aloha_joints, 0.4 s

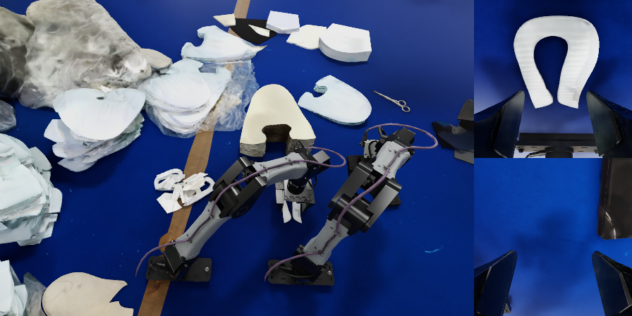R joints -40 104 80 -56 -9 -40, 266 -412 97, 23 1 -97, 0 -100 -1, 87. L joints -55 134 108 -64 0 -56, 217 -179 18, -1 1 -100, 0 -100 -1, 73. Camera -186 -4 969, 54 2 -84, 3 -100 -1
[-0.967, 2.344, 1.880, -1.119, 0.004, -0.969, 0.84, -0.703, 1.810, 1.397, -0.983, -0.154, -0.694, 1.00]

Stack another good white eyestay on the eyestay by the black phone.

[-0.866, 2.176, 1.786, -1.196, 0.012, -0.737, 0.39, -0.454, 1.689, 1.189, -0.949, -0.063, -0.448, 1.00]
